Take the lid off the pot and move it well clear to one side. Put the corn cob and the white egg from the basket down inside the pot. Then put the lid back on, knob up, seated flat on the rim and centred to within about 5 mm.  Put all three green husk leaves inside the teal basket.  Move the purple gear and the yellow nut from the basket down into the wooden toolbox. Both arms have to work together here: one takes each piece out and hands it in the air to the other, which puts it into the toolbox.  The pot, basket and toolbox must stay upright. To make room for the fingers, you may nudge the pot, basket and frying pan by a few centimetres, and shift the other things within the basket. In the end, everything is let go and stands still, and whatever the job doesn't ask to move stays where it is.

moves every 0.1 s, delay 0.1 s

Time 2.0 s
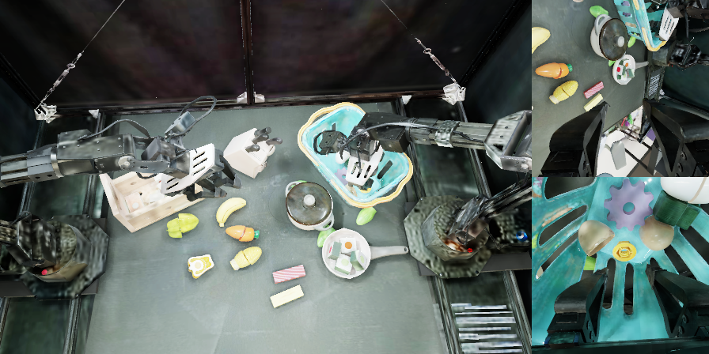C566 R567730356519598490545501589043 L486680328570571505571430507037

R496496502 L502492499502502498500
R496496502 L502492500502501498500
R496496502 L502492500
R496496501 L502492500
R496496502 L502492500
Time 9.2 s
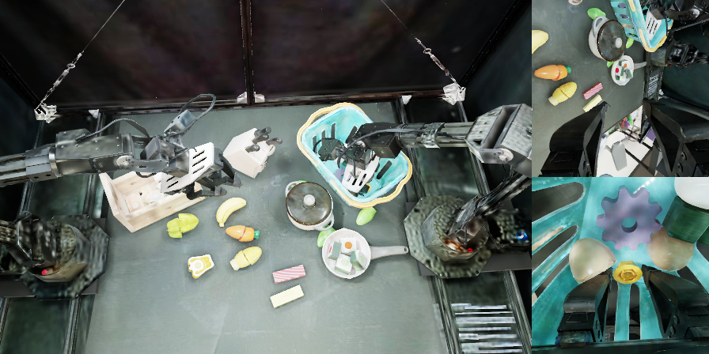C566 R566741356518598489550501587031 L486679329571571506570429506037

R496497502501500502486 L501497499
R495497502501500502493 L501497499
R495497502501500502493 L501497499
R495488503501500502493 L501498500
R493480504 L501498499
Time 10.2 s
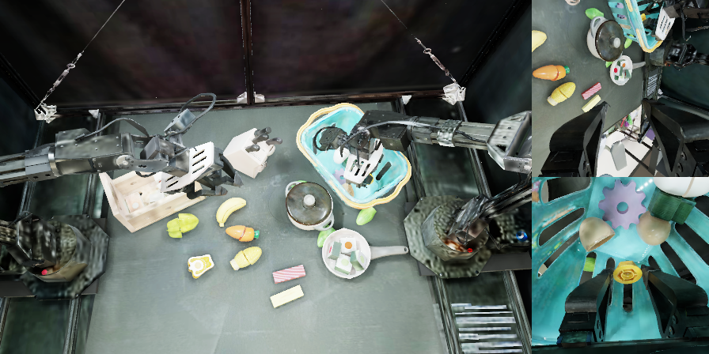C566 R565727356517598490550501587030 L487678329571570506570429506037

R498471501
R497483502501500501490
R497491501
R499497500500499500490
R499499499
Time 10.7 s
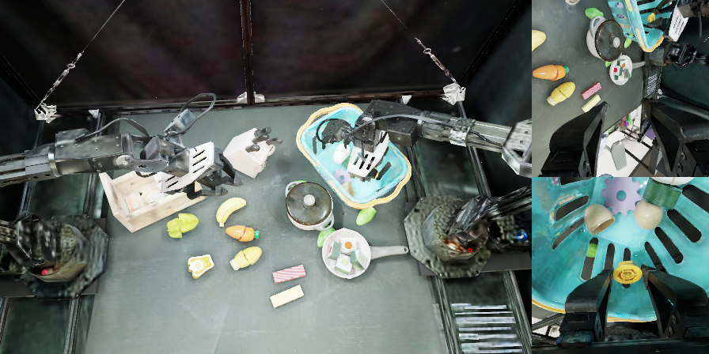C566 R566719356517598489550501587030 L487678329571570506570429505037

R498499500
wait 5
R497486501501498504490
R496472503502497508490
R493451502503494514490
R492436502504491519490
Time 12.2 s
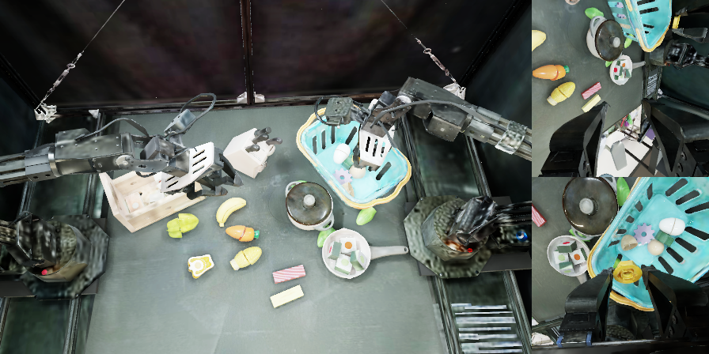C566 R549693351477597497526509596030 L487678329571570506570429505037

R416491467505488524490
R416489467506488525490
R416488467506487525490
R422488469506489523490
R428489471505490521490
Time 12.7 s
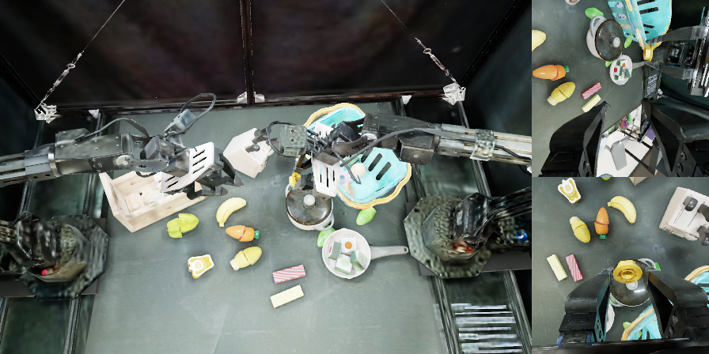C566 R514691337445584497503505600030 L487678329571570506570429505037

R446491478504493516490 L507503500
R460492484503495512490 L515506499500500499500
R478494490501497507490 L513506498
R489495494500499504490 L507504498
R496497497 L501503500
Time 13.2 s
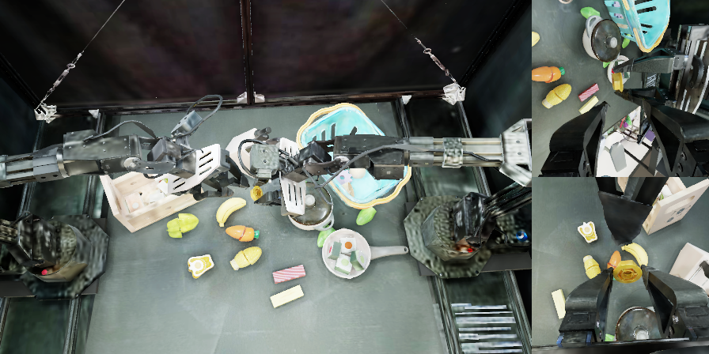C566 R497690331432573496494500600030 L490679328572569506569428505037

R499497498 L499505499499500502500
R499498497 L499504500
R499498497 L499505500
R500499497 L500502500
R500499498 L500503500
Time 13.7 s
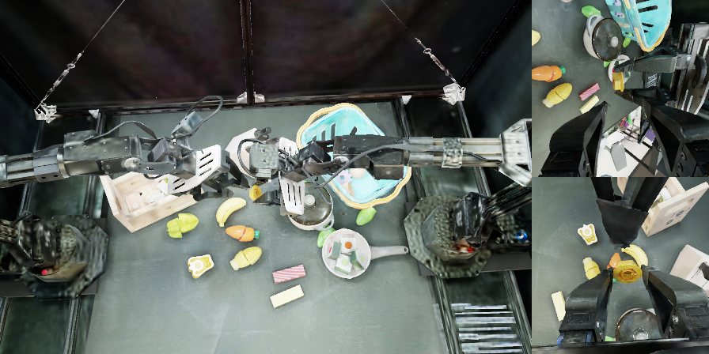C566 R496690331431573496494500600030 L490679328571570505570428505037

R500498498 L500503500
R500499497 L500503501
R500499497 L500504501
R500498497 L500503501
R500498498 L500503500
R500499497 L500504501
R500499498 L500503501
R500499498 L500503501
R500499498 L500503501
R500499497 L500503500
R500499497 L500503501
R501499498 L500502501
R500500498 L500503501
R500498497 L500503500
R500498497 L500503500
R500498497 L500503501
R500498498 L500503501
R500498498 L500502501
R500498498 L501503501
R500498498 L500503500
R501498498 L500503501
R500498499 L500503501
L500503501
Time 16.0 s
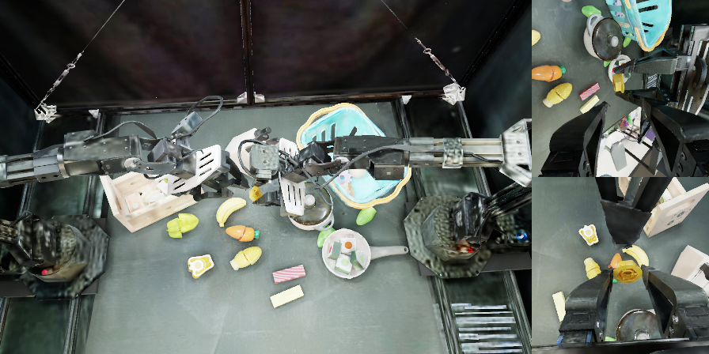C566 R496690330431572496494500600030 L490679328571570505570429505037

L500503500
L500503501
L504512501
L509521500499500502500
L513526500
L513526500
L513522499500501500500
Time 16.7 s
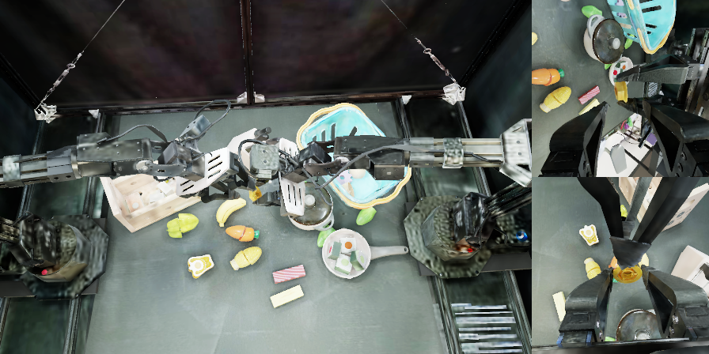C566 R496689330431572496494500600030 L493684329571570505570429506037

L513518499
L507513498
L502509497
L499505498500500501493
L499504498500500501493
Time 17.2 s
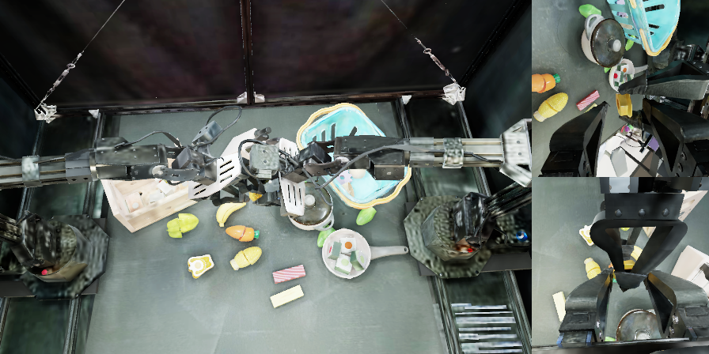C566 R496689330431572496494500600030 L498689329571570505570429505036

L498504498500500501486
L498503498500500500486
L499503498500500500486
L499503498500500501488
L499502498499500500490
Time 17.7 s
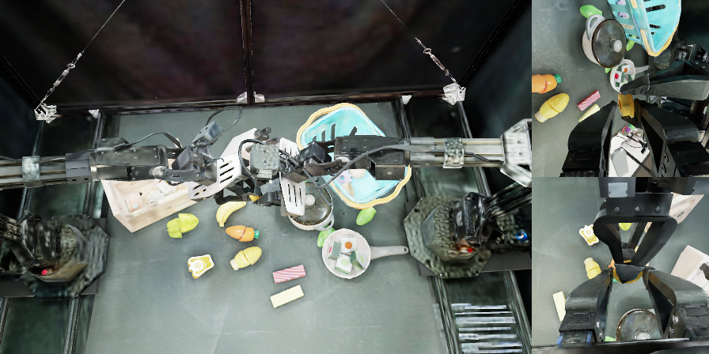C566 R496689330431572496494500600030 L497690329571570505570429505015

L499502498500500500491
L500501499500500500495
L499502498499500500495
L499500499500500499495
L499498500
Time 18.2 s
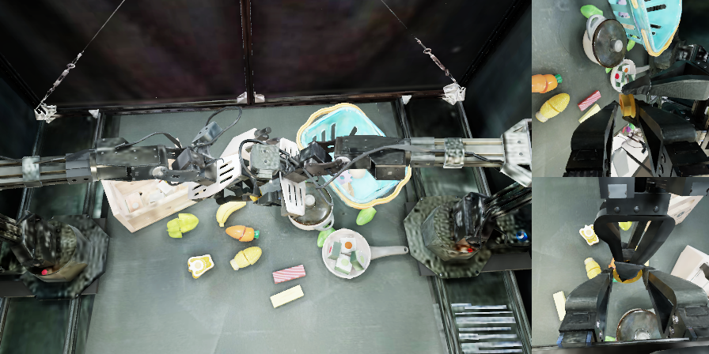C566 R496689330431572496494500600030 L497690329571571505570429505013

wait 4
L499498500
L499498500
L499498501
hold
R500501500500500499516
R500501501500500499516
R499500500500500499511 L499499499500499500492
R500502500 L499499500500499500495
L499499499500500500495
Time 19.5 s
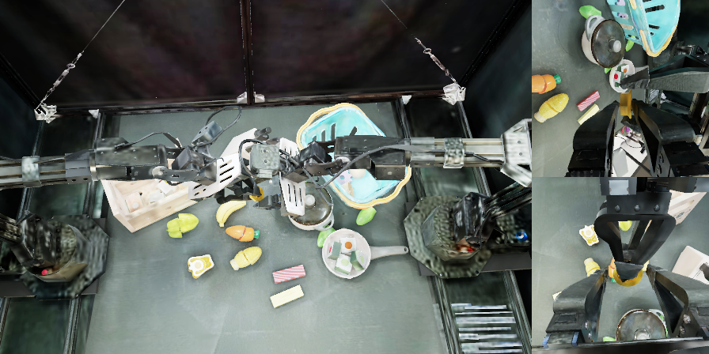C566 R496689330431572496494500600045 L498689329571570506570429505011

hold
L498500498
L499500498
L499501499
hold
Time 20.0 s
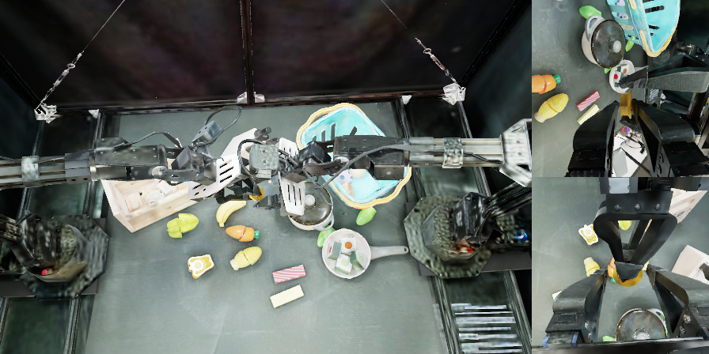C566 R496689330431573496494500600045 L497689329571570506570429505011

hold
R512497500 L498501499
R524494501500500499500
R538493502501498496500 L498501499
R546493504503496494500
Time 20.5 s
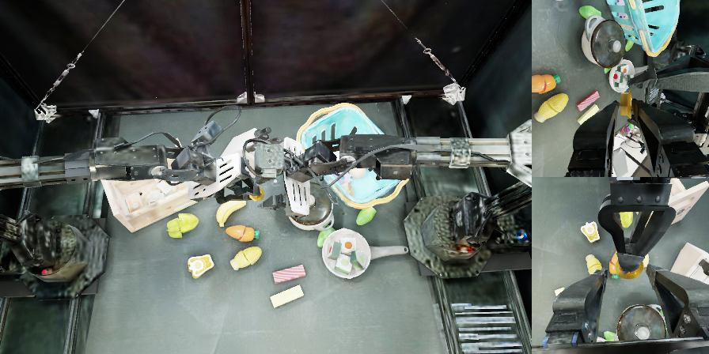C566 R500688330432573495493500600045 L497689329571570506570428505011

R556501518506490488500 L489495500
R564507529508484484500 L478490500500500501490
R564514545507481481507 L461492507509506508490
R560516553506479481506 L447498515517511515490
R559519557503477482510 L435506525524518522490
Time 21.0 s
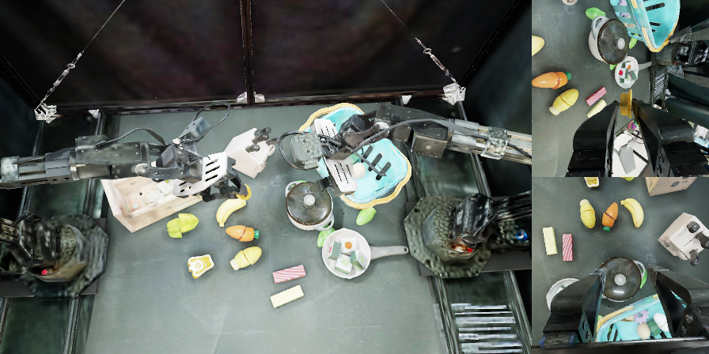C566 R524688340450586490468492594049 L489686329568573506573432496011

R558519557500476483508 L427513530527522526490
R556533551496473483505 L423516532526524529490
R552545546494471483500 L423516531524525531490
R537563524490471484500 L423516531521526532490
R524574504487472486500 L422516531519527534490
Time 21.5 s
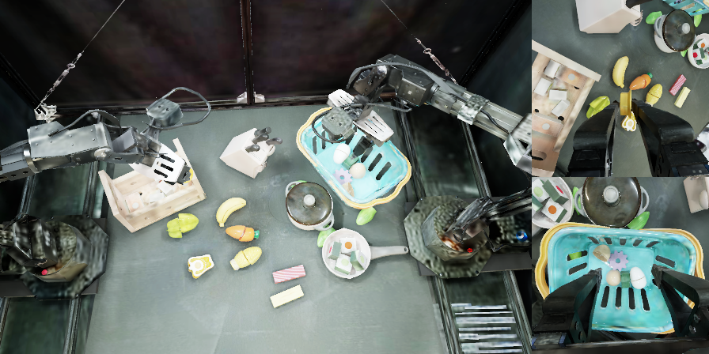C566 R547701364480595474430505572058 L457689341540590519580476445011

R513568494488481490500 L427519528515527534490
R510558491491489494500 L432520526513526533490
R507544491494495497500 L449526520508518525490
R505535491496498498500 L465530514505511517490
R504521492497499499500 L479539509501504510490
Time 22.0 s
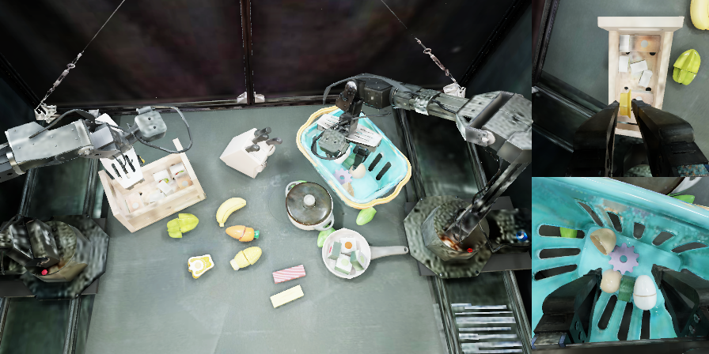C566 R550726365496592462418519554058 L429696351508595529551521417011

R504510492 L487545505499500506490
R505503494498499500500 L492548503499498503490
R504500496 L494548501499498503490
R504500495 L496548500
R505500495 L496547500
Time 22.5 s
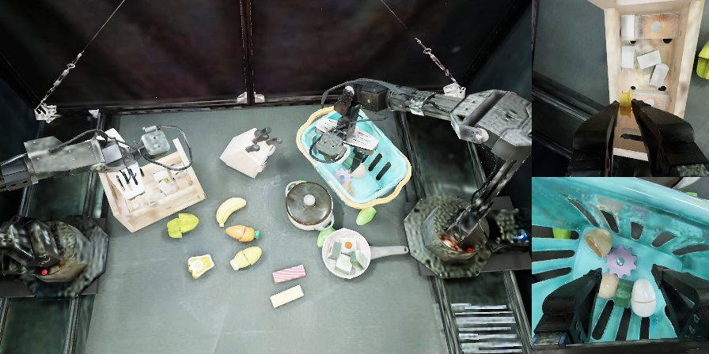C566 R549728365496592462418518554058 L425714353504595530547525415011

R505501495 L496542500
R504500496 L495537500
R504501496 L497522500499498501490
R504501496 L498511501
R504501496 L499504501500498500490
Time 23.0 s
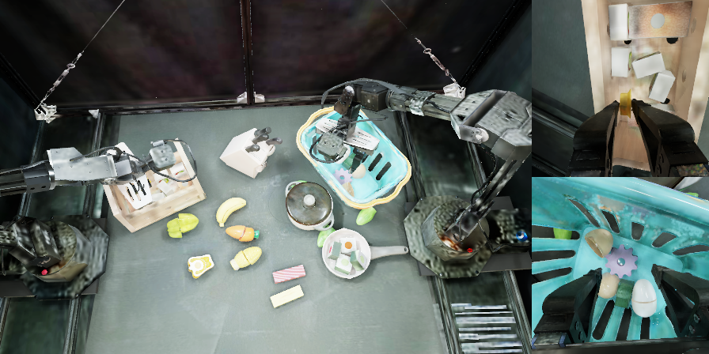C566 R549728365496592462418519554058 L425726353505595530547524415011

R504500496 L501501502
R504500496
R505501496
R504501496
R504501496 L499502500
R504501496
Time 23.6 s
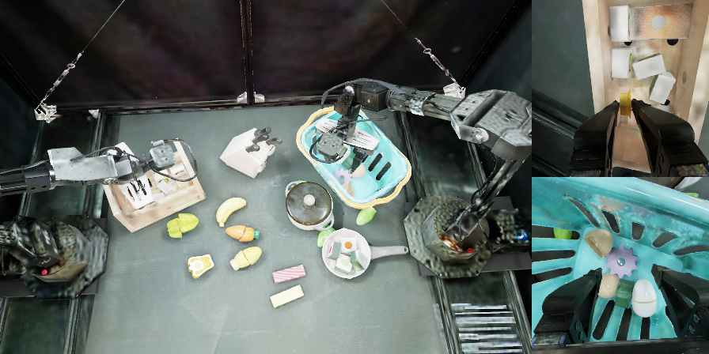C566 R549728365496592462418519554058 L425727353505595530547524415011

R504501496
R504501496
R504501497
R504501498
R504501497
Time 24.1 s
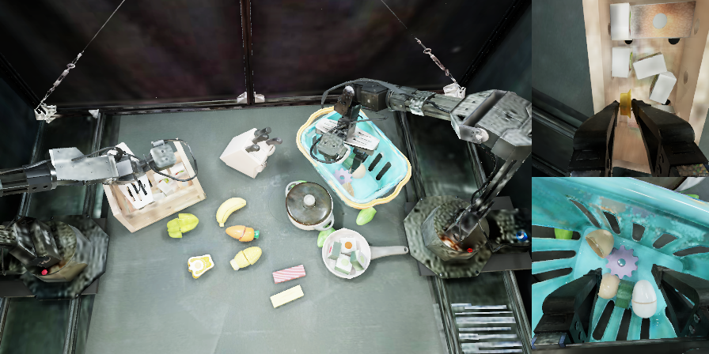C566 R549728365496592461417519553058 L425727353504595530548524416011

R503501496
R503501497
R504501497
R504501497
R503500497
R503501497
R503501498
R503501498
R503501497
R502501498
R502501498
R503501497
R503501498
R503501498
R503501498
R502501498 L498502500
R502501498 L498505500
R502500498 L497508499500501501490
R502500498 L494510497
R502500499 L493510496
R502501498 L494510497
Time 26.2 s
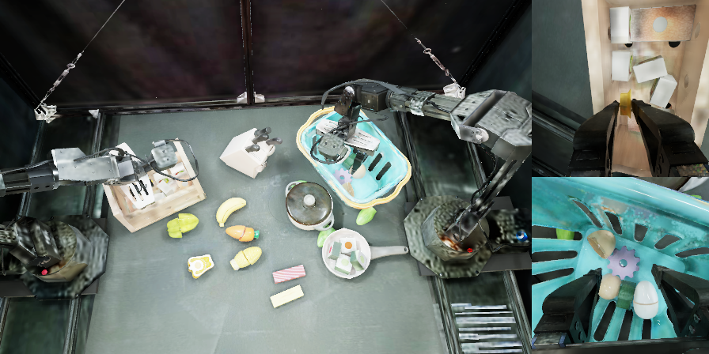C566 R550728364496592461417519553058 L426728354505595531548525416011

R502501499 L494512497
R502500499 L494511497
R502500499 L494510497
L495511497
R502500499 L494510496
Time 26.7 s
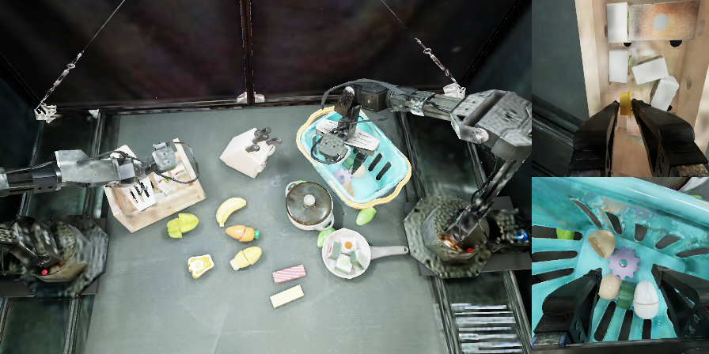C566 R550728364497592461417519553058 L426731353505595531548525416011

L494511496
R502501499 L494512496
L495510496
L495510497
L494512496
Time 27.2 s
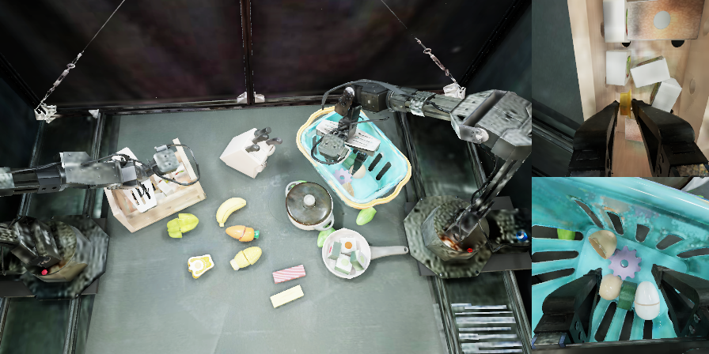C566 R550729364497592460417520552058 L426733353505595531548525416011

L494510496
L494511496
L494511496
L494510496
L494507496
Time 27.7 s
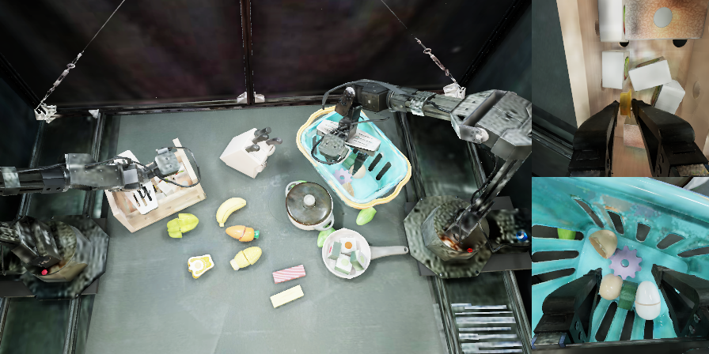C566 R550729364497592460417520553058 L426736353505595531548525416011

L495505496
L497502498
L499500498499500500490
L499500499
hold
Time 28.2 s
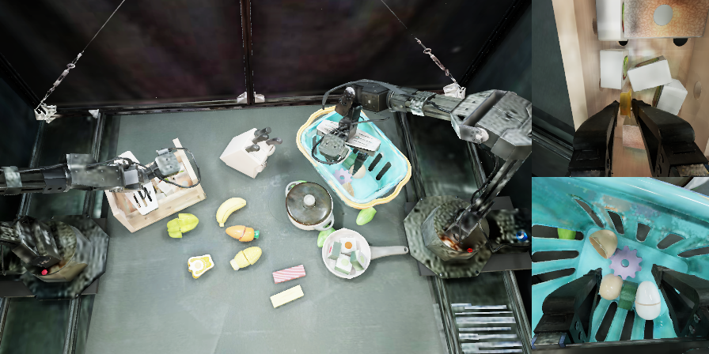C566 R550729364497592460417520553058 L426737353504595530548524416011

hold
hold
hold
L499500500500500500514
L499500500500500500508
hold
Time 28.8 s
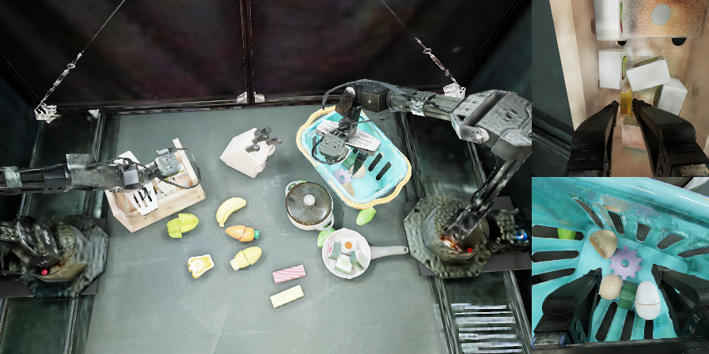C566 R550729364497592460417520553058 L426737353504595530548524415016

hold
hold
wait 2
R500501499 L502487501500500499500
R502503497 L505475502501500498500
R503512495499500499500 L506460502
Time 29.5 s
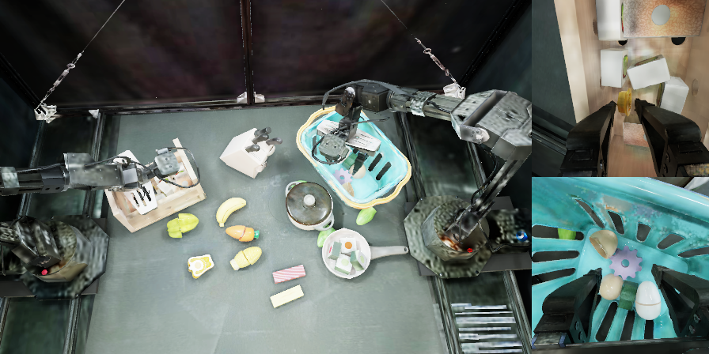C566 R551729364497592460417520553058 L426734353505595530547524415019

R503519494 L504452501
R502523494 L501447499499497496500
R502524495 L500445499498495493500
R501520497 L502436499494488484500
R500517498 L504429499490481476500
